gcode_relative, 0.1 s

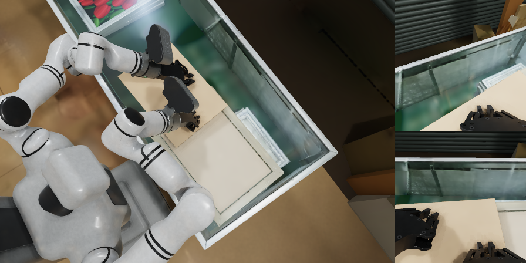R 383 42 66, 52 4 -85, 7 -100 0, 15. L 437 149 68, 61 -26 -75, -40 -92 -1, 15. Camera 254 -167 919, 12 19 -97, 83 -55 0

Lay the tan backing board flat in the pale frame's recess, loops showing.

T1 G91 G1 X1.6 Y-14.5 Z0.4 A0.0 B-0.2 C-0.4 S0.0
T2 G91 G1 X2.3 Y-14.9 Z0.5 A0.3 B-0.5 C-0.1 S0.0
